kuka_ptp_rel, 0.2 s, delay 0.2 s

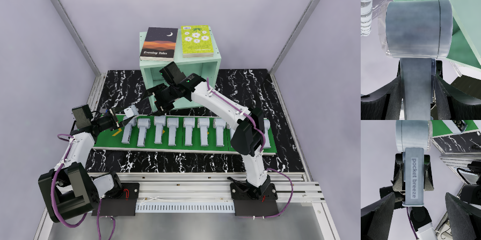R joints 45 121 118 -48 -26 100, 304 161 250, 8 72 -69, -69 -46 -56, 64. L joints 20 67 34 -11 59 -103, 299 238 213, 65 -67 -35, 72 39 58, 38. Camera -117 8 853, 51 1 -86, 1 -100 -1

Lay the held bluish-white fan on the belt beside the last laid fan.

R: PTP_REL {A1 -1.73, A2 -3.68, A3 -4.59, A4 -1.57, A5 0.08, A6 -4.09}
R: GRIP(64.0)
L: PTP_REL {A1 0.00, A2 0.08, A3 0.00, A4 0.10, A5 0.00, A6 0.00}
L: GRIP(0.0)
